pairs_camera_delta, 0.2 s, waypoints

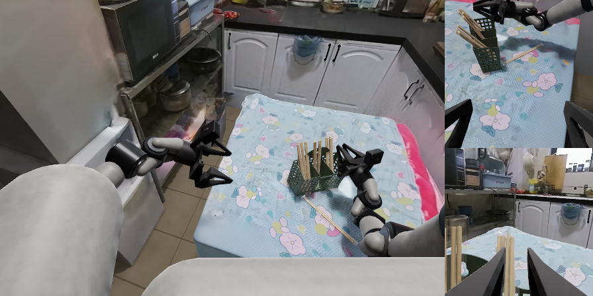R 410 -1 752, -26 -82 51, 97 -21 16, 21. L 13 48 574, 89 31 33, 0 72 -70, 89. Base. Camera 725, 0 -70 -71

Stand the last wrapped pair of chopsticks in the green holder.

R: position x=+1 y=+10 z=-17 rotation rx=+0.0 ry=-0.2 rz=+0.0 grip=+8 | L: position x=+0 y=-1 z=+0 rotation rx=+0.2 ry=+0.0 rz=+0.0 | base forward=+0 left=+0 turn_left=+0.0
